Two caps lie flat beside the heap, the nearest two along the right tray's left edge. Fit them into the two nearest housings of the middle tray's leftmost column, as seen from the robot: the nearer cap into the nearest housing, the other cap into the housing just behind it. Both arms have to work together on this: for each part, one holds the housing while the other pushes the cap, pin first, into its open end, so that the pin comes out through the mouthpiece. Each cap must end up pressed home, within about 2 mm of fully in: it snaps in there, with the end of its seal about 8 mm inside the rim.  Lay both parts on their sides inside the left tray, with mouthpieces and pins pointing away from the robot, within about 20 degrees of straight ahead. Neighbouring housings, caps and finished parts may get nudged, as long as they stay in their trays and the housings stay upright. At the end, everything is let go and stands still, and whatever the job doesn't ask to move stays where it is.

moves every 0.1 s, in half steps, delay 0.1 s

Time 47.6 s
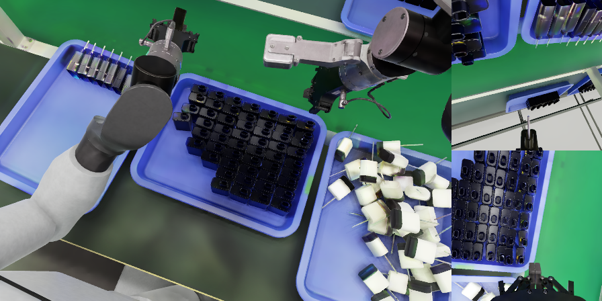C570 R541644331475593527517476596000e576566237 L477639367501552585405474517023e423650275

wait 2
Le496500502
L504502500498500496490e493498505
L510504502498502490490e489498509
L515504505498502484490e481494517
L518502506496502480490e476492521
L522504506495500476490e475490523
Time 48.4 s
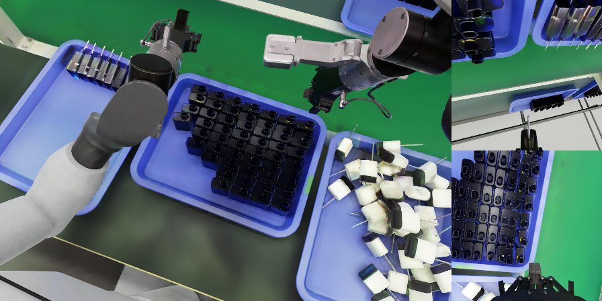C570 R541644331475593527517476596000e576566237 L479641368508555583403485519023e420649277

L522506506493500473490e472488527
L521508504490498472490e467486529
L519508503487496469490e464482532
L515508505484494466490e459480532
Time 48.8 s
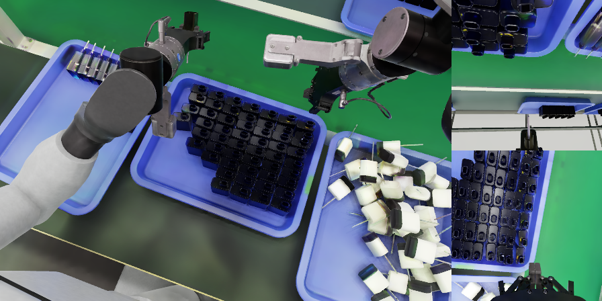C570 R541644331475593527517476596000e576566237 L484643368519558579402509518023e414647282

L509510505481492465490e455478532
L502510506479490465490e453474532
L496510506477486464490e450470531
L487510505472480464490e448468530
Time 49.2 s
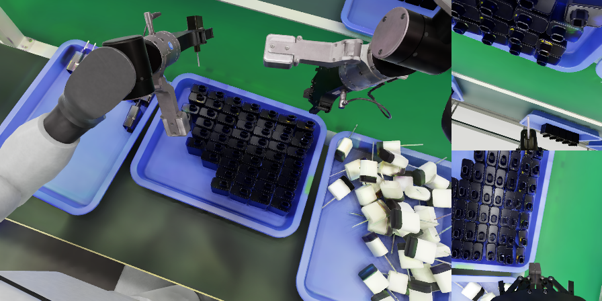C570 R541644331475593527517476596000e576566237 L486646368531564570407537506023e405642288

L478512505470476465490e447464528
L470512506468472465490e446462527
L464512506465470467490e445460523
L455510506464466470490e446458520
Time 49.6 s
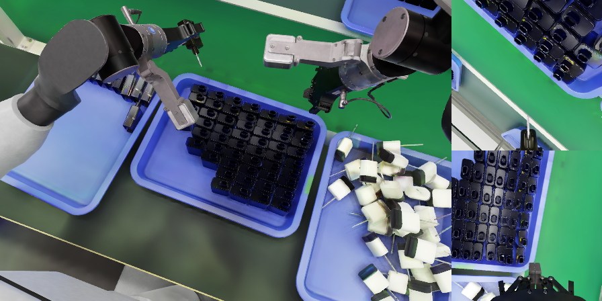C570 R541644331475593527517476596000e576566237 L481649368537572559422559477023e394635293

L448508504463462472490e447456518
L442508502463458472490e447456513
L438506502461456475490e447456509
L433508500461456479490e448456506
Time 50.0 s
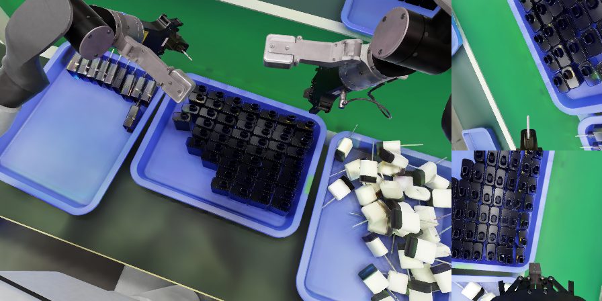C570 R541644331475593527517476596000e576566237 L471651367537580547448560439023e383626296

L432504498462454481490e451456503
L432502493463454483490e454458498
L433500489465454484490e455462495
L436500486466456486490e458464493
